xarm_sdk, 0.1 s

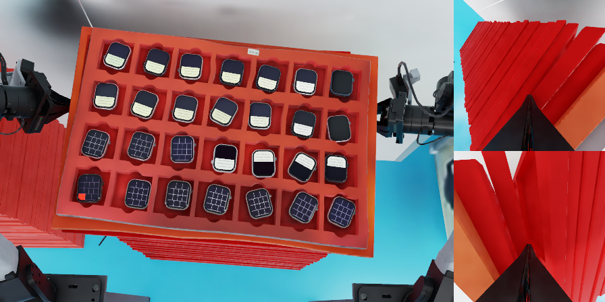R 378 -257 -95, 18 93 -33, -16 -30 -94, 0. L 368 323 -48, 28 -63 -73, 57 -50 65, 0. Camera -2 0 850, 30 1 -95, 3 -100 0
right.set_servo_cartesian([378.2, -257.2, -94.6, -109.1, 5.3, -12.7])
right.set_gripper_position(0)
left.set_servo_cartesian([367.6, 322.9, -48.1, 138.2, 12.6, 37.7])
left.set_gripper_position(0)

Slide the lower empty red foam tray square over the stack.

right.set_servo_cartesian([379.1, -240.8, -69.2, -104.0, 7.8, -12.6])
left.set_servo_cartesian([365.3, 293.3, -32.5, 135.3, 14.2, 35.6])
